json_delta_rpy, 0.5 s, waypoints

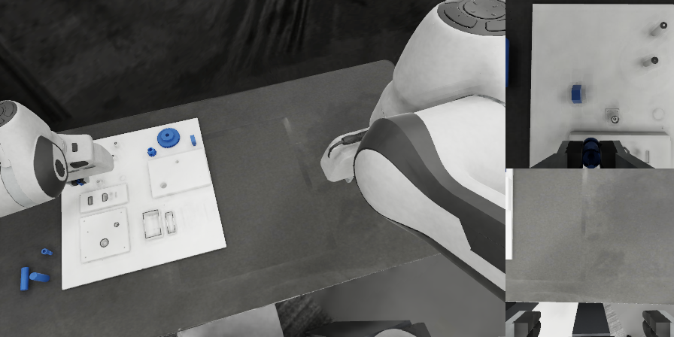R 325 -249 316, -4 -1 -100, -1 -100 1, 78. L 592 321 71, 2 0 -100, -3 -100 0, 12. Camera 167 8 790, 41 -12 -90, -30 -95 -1

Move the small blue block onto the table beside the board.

{"right": {"grip": 1.00}, "left": {"position": {"x": -19.7, "y": 118.5, "z": -7.0}, "rotation": {"roll": -0.1, "pitch": 1.5, "yaw": -1.0}, "grip": 0.09}}
